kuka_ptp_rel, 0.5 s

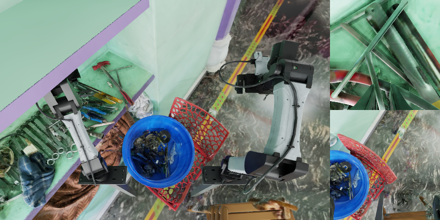R joints -13 76 99 -84 -6 -11, 273 -325 306, 47 0 -88, -1 -100 -1, 98. L joints 23 139 132 -77 -5 -4, 448 490 83, 6 13 -99, 47 -88 -9, 16. Camera -146 6 868, 49 -1 -87, 0 -100 1

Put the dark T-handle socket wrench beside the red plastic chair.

L: PTP_REL {A1 2.50, A2 -0.07, A3 -3.32, A4 8.72, A5 5.61, A6 20.76}
L: GRIP(26.2)
